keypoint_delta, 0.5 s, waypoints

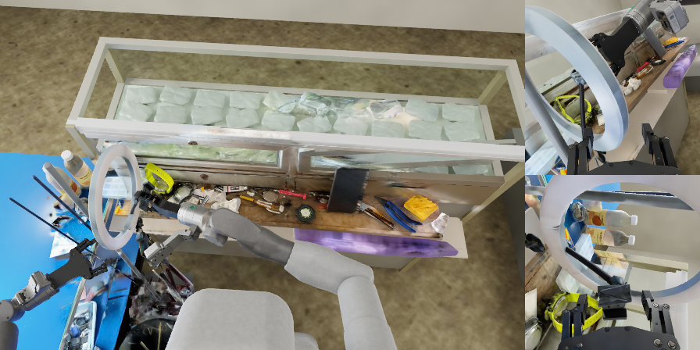R -313 953 432, -84 36 41, -34 -93 11, 66. L -427 1000 311, 81 -4 59, 57 27 -77, 61. Camera 1115, 0 88 47, 100 0 0

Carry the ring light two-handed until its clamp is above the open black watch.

R490504506499497500501506499 L506497526503509479522509480
